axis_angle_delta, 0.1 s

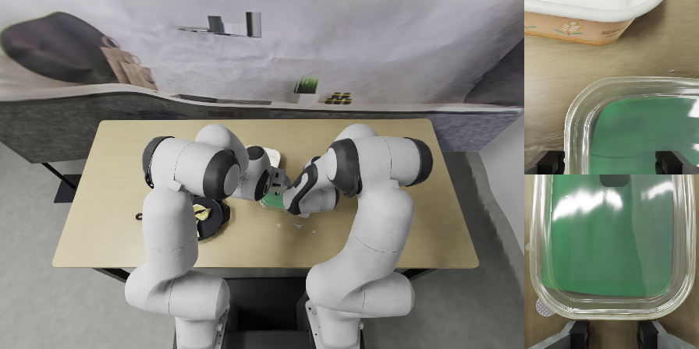R 404 -153 13, 2 10 -99, 98 -18 0, 35. L 429 -8 27, -3 -16 -99, -17 -97 17, 65. Camera -121 5 1142, 49 1 -87, -1 -100 -1

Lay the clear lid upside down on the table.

right position: 0.0 0.4 0.0; rotation: 0.68 -0.30 0.67 0.3; gripper: 3.6
left position: -0.3 -0.6 0.3; rotation: -1.00 -0.03 -0.08 1.0; gripper: 6.4
